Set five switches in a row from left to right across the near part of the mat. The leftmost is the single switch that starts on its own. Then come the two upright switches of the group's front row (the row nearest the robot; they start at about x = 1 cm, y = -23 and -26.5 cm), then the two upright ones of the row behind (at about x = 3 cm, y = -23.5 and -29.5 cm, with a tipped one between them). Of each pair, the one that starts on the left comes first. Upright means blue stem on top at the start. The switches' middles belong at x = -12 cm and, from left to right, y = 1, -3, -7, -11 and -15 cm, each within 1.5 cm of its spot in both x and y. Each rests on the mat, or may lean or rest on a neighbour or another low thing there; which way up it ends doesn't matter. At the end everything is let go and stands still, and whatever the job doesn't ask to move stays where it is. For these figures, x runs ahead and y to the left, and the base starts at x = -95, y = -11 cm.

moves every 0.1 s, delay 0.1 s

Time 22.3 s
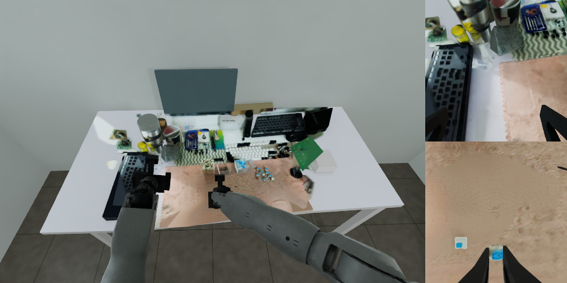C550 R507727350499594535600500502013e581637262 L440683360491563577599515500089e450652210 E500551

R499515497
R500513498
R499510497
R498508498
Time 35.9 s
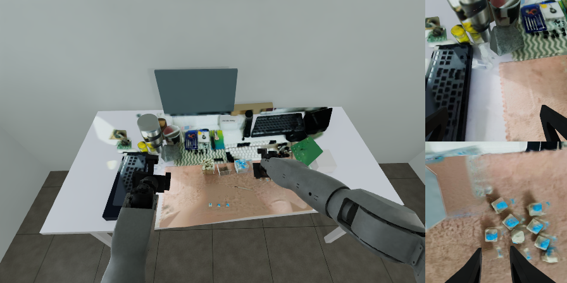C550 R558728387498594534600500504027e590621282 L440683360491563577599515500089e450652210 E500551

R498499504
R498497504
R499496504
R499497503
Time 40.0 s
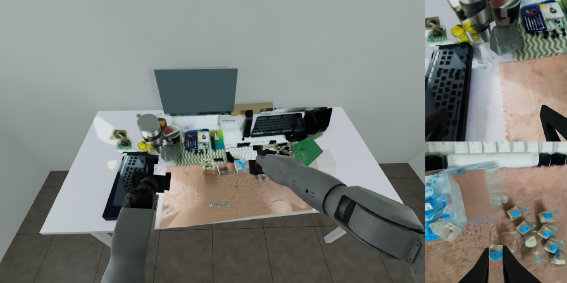C550 R553722389499593536600499504013e590621282 L440683360491563577599515500089e450652210 E500551

R464505443
R460514439498500501490
R458513442
R461510447
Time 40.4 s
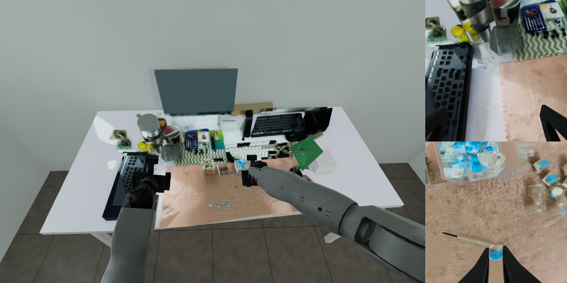C550 R541721370501594535600498503013e599626272 L440683360491563577599515500089e450652210 E500551

R468509456
R472510462500501501490
R479511472
R483513477
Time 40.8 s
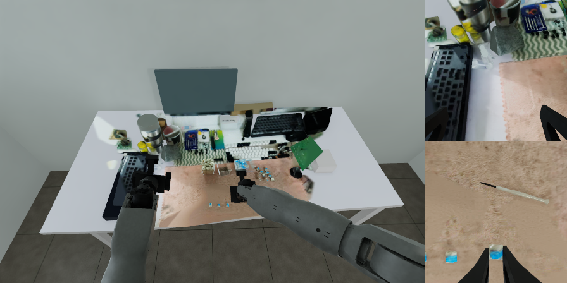C550 R530725355500594535600499502013e599632264 L440683360491563577599515500089e450652210 E500551

R487515485
R492516491
R497515495
R500513498
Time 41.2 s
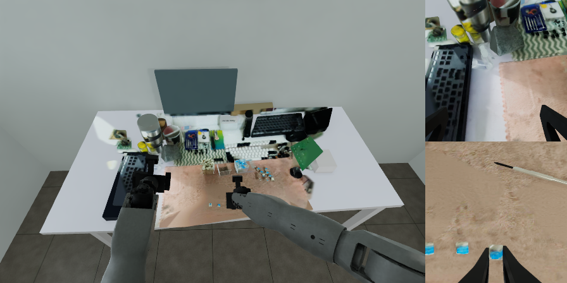C550 R526729350500594535600500502013e596634262 L440683360491563577599515500089e450652210 E500551

R500511499
R498509498
R497507498
R497506498
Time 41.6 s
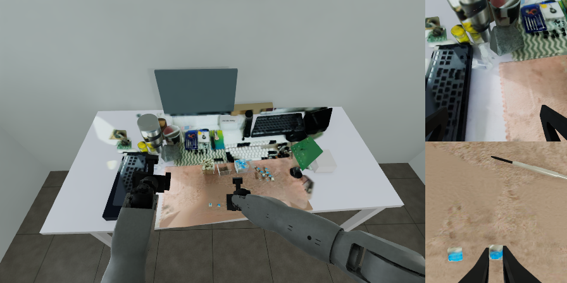C550 R526733351500594535600499501013e595634262 L440683360491563577599515500089e450652210 E500551

R499504498
R499502498
R499502498
R499502498
R499501498
R499501498
hold
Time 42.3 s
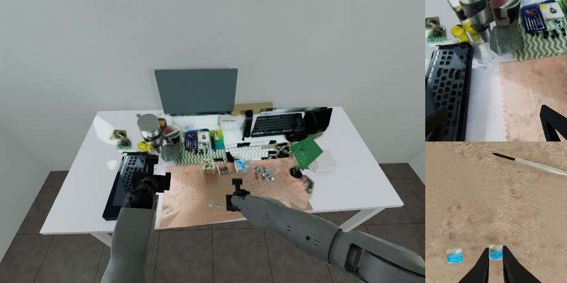C550 R526734350500594535600499501013e594634262 L440683360491563577599515500089e450652210 E500551

hold
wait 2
R501500500500500500516
R502500500500500500516
R503500500500500500514
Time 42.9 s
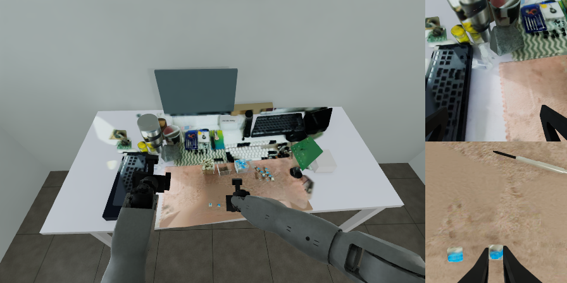C550 R526734350500594535600500501019e594635262 L440683360491563577599515500089e450652210 E500551

R505499500
R504493500
R502487500
R507476503
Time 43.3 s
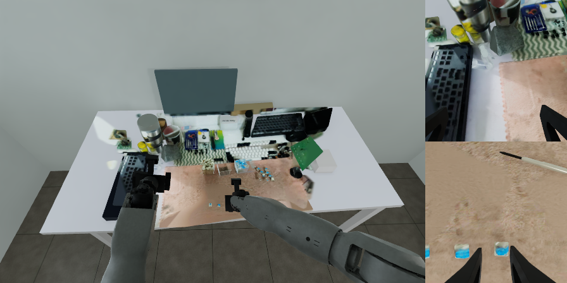C550 R524732349499594535600500502027e595634262 L440683360491563577599515500089e450652210 E500551

R513467506
R530470521500499500496
R545479532500498500500
R556487541501499499500
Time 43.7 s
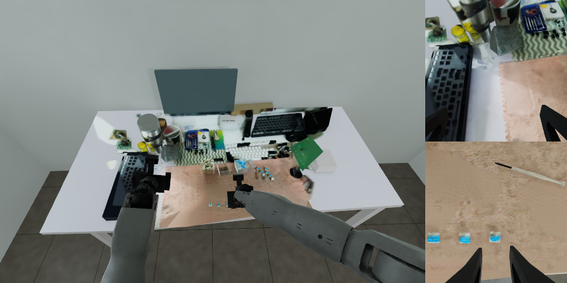C550 R528723351497594534600501505025e601632263 L440683360491563577599515500089e450652210 E500551

R560490544501499498500
R557493541
R554493540501498499500
R551493539
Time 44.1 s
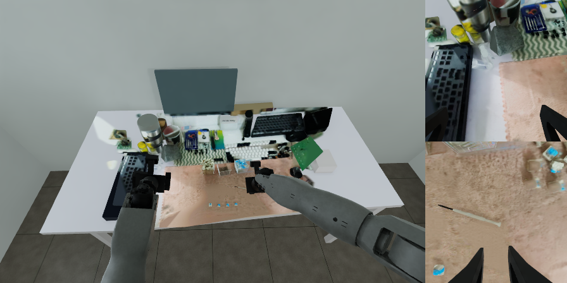C550 R548720366496594534600502507023e608625268 L440683360491563577599515500089e450652210 E500551

R550494537500499498500
R542498531
R534500528501499499500
R523504522
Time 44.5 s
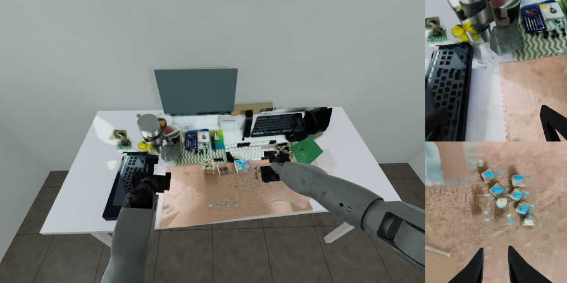C550 R565720379496594534600501509023e610620274 L440683360491563577599515500089e450652210 E500551

R518508517
R505509513
R498510510500499500500e484497512
R496508508e486497511
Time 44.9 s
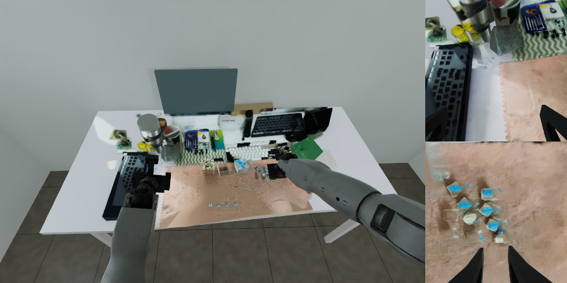C550 R573724384497594534600500509023e606618277 L440683360491563577599515500089e450652210 E500551

R498505508
R500503507
R501503506
R500502505
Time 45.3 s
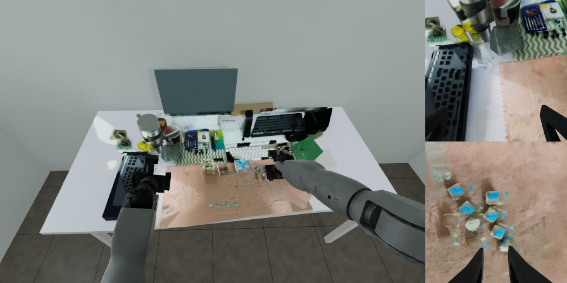C550 R571728385497594534599500510023e602618280 L440683360491563577599515500089e450652210 E500551

R499501505
R499500503
R500498503
R501498503
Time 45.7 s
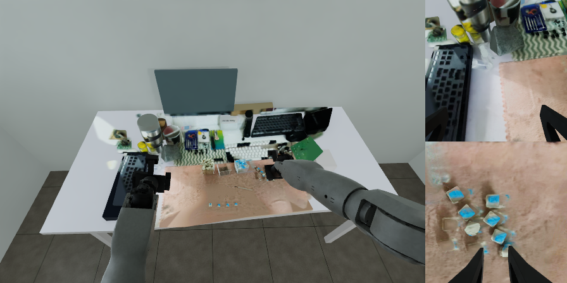C550 R571729386496594534600500510023e600619280 L440683360491563577599515500089e450652210 E500551

R501498503
R501498503
R500498502
hold
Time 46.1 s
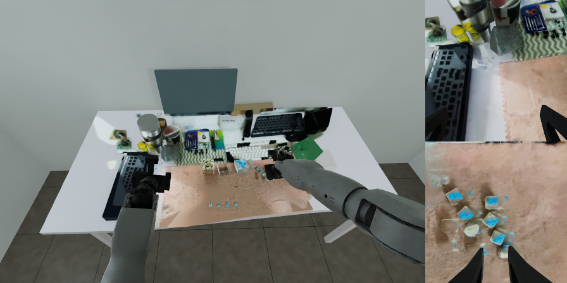C550 R571729386497594534600500510023e600618280 L440683360491563577599515500089e450652210 E500551

hold
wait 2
R500504502
R500508503
R500508502
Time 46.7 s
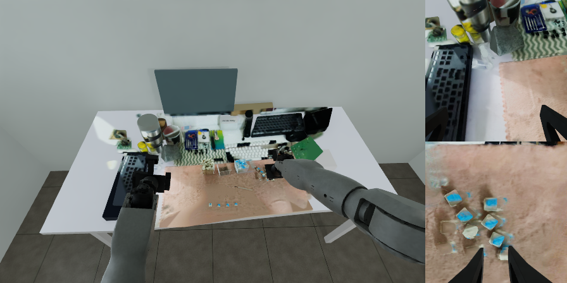C550 R572729387497594534600500510023e599618281 L440683360491563577599515500089e450652210 E500551

R497506502
R498506503
R500507503
R499504502
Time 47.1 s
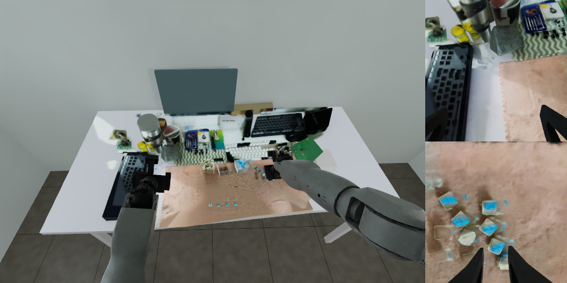C550 R572732387497594534600500510023e594619282 L440683360491563577599515500089e450652210 E500551

R498503502
R499504502
R501503502
R499503501
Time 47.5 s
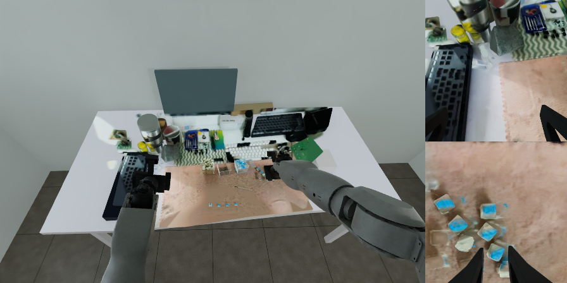C550 R572734388497594534600500510023e591619283 L440683360491563577599515500089e450652210 E500551

R499501501500500500476
R500500500500500500476
R500499500500500500484
R501500500500500500484
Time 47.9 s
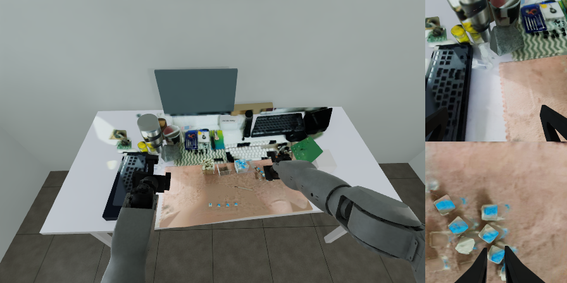C550 R571734388496594534599500510016e589619283 L440683360491563577599515500089e450652210 E500551

R500500500500500500484
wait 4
R502500500
R505499500
R504492500
R502485500
R500473495500498500490
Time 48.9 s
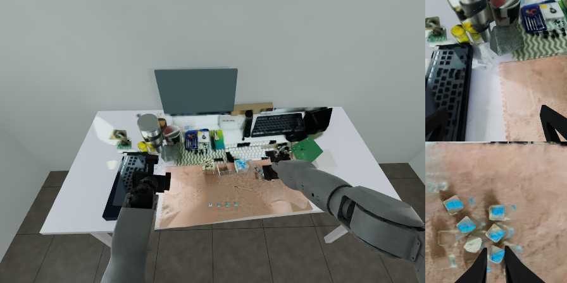C550 R570733388496594534599500512016e592619283 L440683360491563577599515500089e450652210 E500551

R498463490500497500490
R483472474500495501490
R472488460500494500490
R460505449498493501490
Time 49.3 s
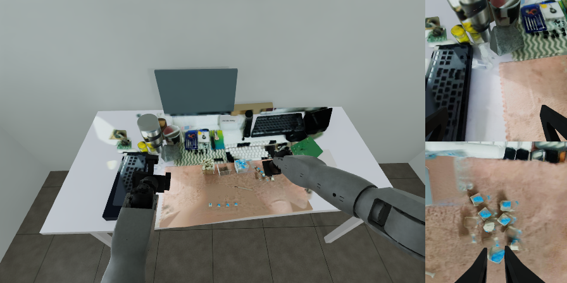C550 R566719385496593536599499515016e607616279 L440683360491563577599515500089e450652210 E500551

R452514442497492501490
R451513445498492501490
R456509450499492501490
R463508458500494501490
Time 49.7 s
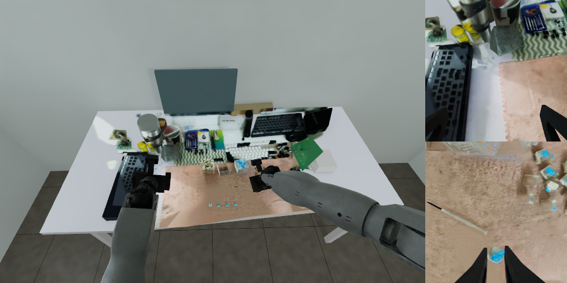C550 R548722366491594534597500526016e611620272 L440683360491563577599515500089e450652210 E500551

R471509464500495500490
R479512472499496500490e498505495
R482514477499496500490e496504498
R488514487
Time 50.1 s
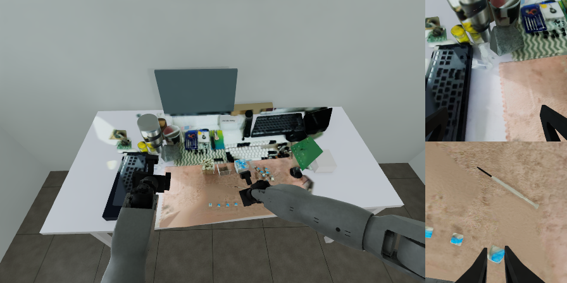C550 R538726353489594533595500533016e611623268 L440683360491563577599515500089e450652210 E500551

R492514493
R495513498
R497513498
R499512498
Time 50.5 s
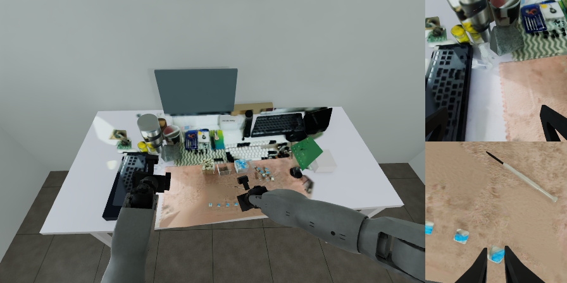C550 R536730351489594533594500533016e609624268 L440683360491563577599515500089e450652210 E500551

R498510497
R498508496
R498507497
R498505497
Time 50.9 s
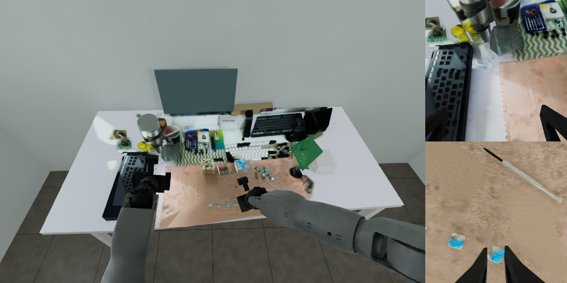C550 R536733351489594533594500533016e608625268 L440683360491563577599515500089e450652210 E500551

R498503497
R498502497
R499502497
R498502498
R499502498
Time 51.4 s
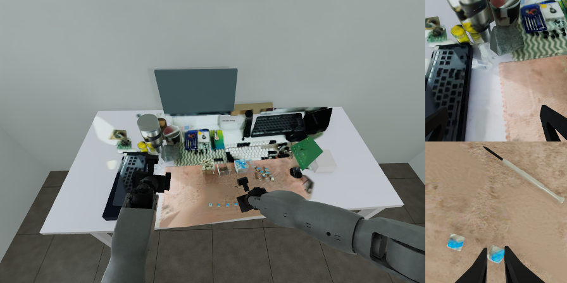C550 R536733351489594533594500533016e607625268 L440683360491563577599515500089e450652210 E500551

R499501498
hold
hold
hold
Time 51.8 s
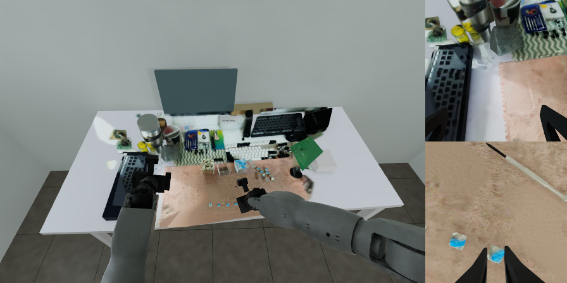C550 R535734351489594533594500533016e607626268 L440683360491563577599515500089e450652210 E500551

hold
R502500500500499500514
R502500500500499500513
R503499501500500500512
R504498502
R502492501
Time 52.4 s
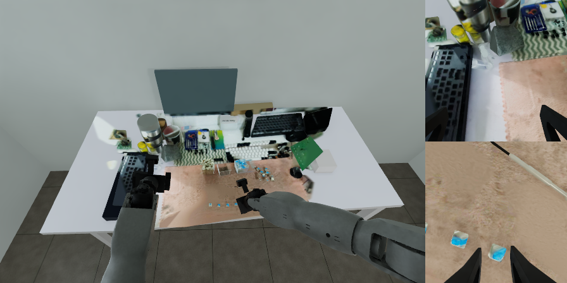C550 R535734350488594532594500534028e607626268 L440683360491563577599515500089e450652210 E500551

R502486501
R506474500
R510464499
R527457499
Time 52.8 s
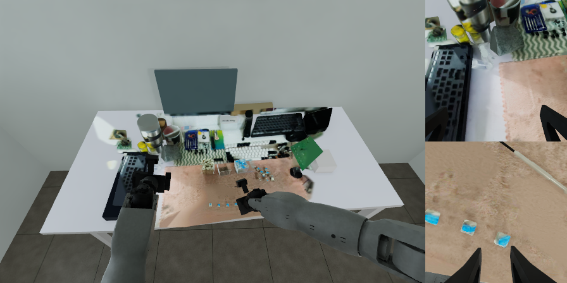C550 R535729347488594531594500535028e612624267 L440683360491563577599515500089e450652210 E500551

R543457499
R553465496
R555472495
R543478495
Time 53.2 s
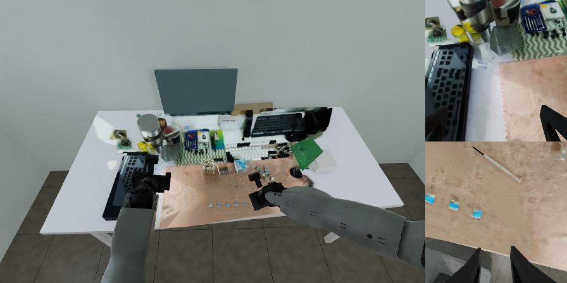C550 R548714346487594532594501535028e627616263 L440683360491563577599515500089e450652210 E500551

R532481496
R521486499
R512489499
R504494500e507490503
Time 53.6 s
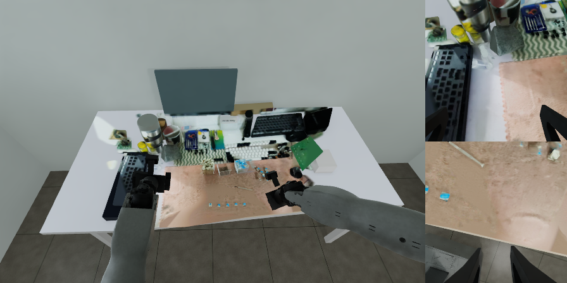C550 R561709344490594532594499534028e637610259 L440683360491563577599515500089e450652210 E500551

R502496501e504492504
R500494506
R501497503
hold
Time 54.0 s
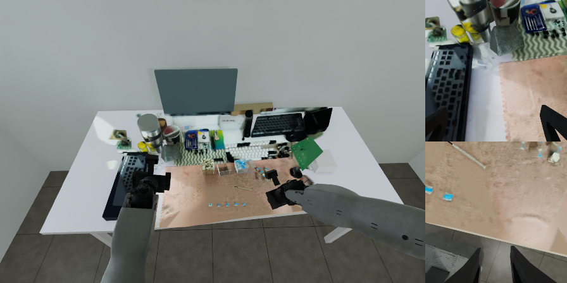C550 R560707344489594532594499535028e637609260 L440683360491563577599515500089e450652210 E500551

hold
hold
hold
hold
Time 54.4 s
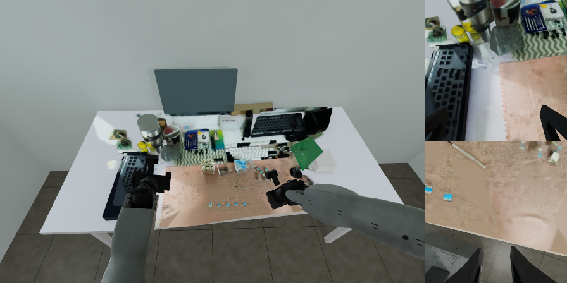C550 R561707344489594532594500535028e638608260 L440683360491563577599515500089e450652210 E500551

hold
hold
hold
hold
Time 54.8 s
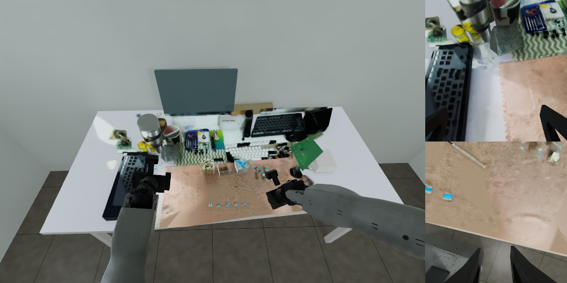C550 R561707344489594532594500535028e638608260 L440683360491563577599515500089e450652210 E500551

hold
hold
hold
hold
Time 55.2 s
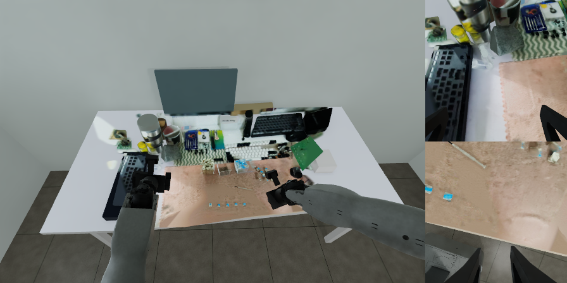C550 R561707344489594532594500535028e638608260 L440683360491563577599515500089e450652210 E500551

done
